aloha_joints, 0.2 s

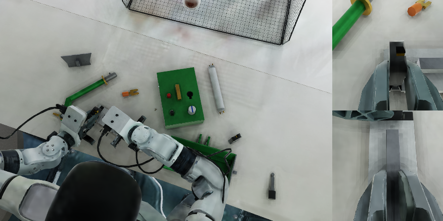R joints -55 -15 57 -7 49 56 -4, 231 124 21, 19 68 -71, 97 -26 1, 12. L joints -3 88 -57 -29 -62 -25 28, 240 194 27, 85 -22 -48, -26 -97 -1, 12. Camera 83 -81 889, 26 10 -96, 33 -95 -1
[-0.053, 1.542, -0.996, -0.503, -1.077, -0.445, 0.481, 0.14, -0.968, -0.254, 0.994, -0.128, 0.854, 0.984, -0.066, 0.14]

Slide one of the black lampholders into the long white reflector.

[-0.055, 1.531, -0.993, -0.453, -1.060, -0.474, 0.417, 0.00, -0.970, -0.265, 1.002, -0.121, 0.845, 0.957, -0.036, 0.00]
